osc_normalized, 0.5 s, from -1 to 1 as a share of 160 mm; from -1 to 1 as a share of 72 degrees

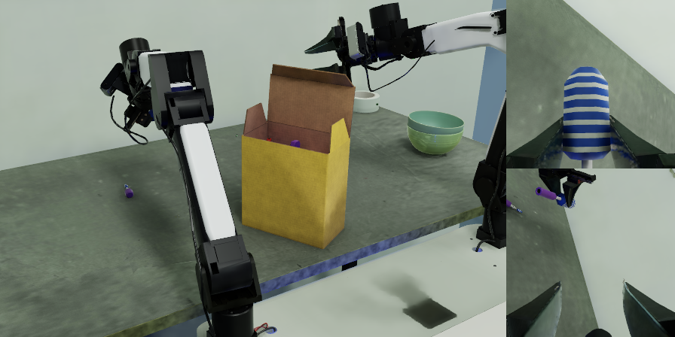R 417 -144 296, 69 67 -25, 56 -28 78, 43. L 624 154 170, 69 -33 -64, 24 -73 64, 31. Camera -640 667 592, 78 -49 -38, -53 -85 0

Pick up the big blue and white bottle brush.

[0.070, 0.452, 0.235, 0.012, -0.265, 0.129, -0.03, -0.235, -0.568, 0.465, -0.281, 0.035, -0.072, 1.00]
